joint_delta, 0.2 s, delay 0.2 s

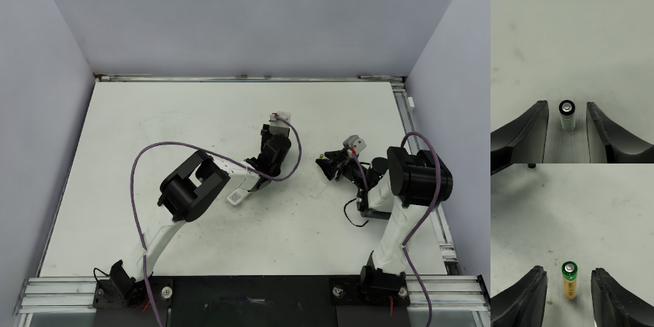R joints -7 119 27 82 -49 -7, 394 -231 41, 74 66 -10, 66 -75 -1, 28. L joints -49 139 87 34 -38 -11, 481 -84 42, 96 -15 -23, -16 -99 -1, 28. Camera -159 13 945, 51 0 -86, -1 -100 -1

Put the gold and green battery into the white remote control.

R507512512496507500499 L482438439490482494512
